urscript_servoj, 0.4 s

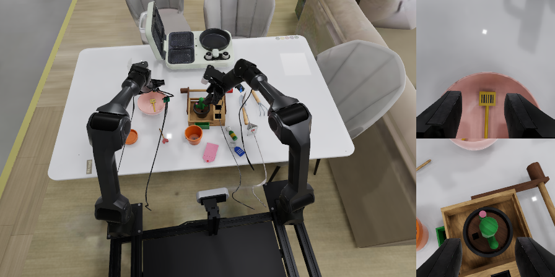R joints 20 117 -100 36 57 -68, 438 -35 139, 19 58 -79, 95 -32 -1, 44. L joints -10 121 -100 14 47 -30, 521 222 101, 47 10 -88, 19 -98 -2, 36. Camera -188 3 885, 50 -3 -87, -7 -100 -1
servoj([0.3437, 2.0415, -1.7396, 0.6299, 0.9934, -1.1890]) # right
rq_move(121) # right
servoj([-0.1775, 2.1159, -1.7401, 0.2463, 0.8156, -0.5299]) # left
rq_move(145) # left

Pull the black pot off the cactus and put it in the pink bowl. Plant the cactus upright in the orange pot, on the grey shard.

rq_move(124) # right
servoj([-0.1585, 2.1132, -1.6239, 0.5393, 0.4105, -0.5956]) # left
rq_move(133) # left
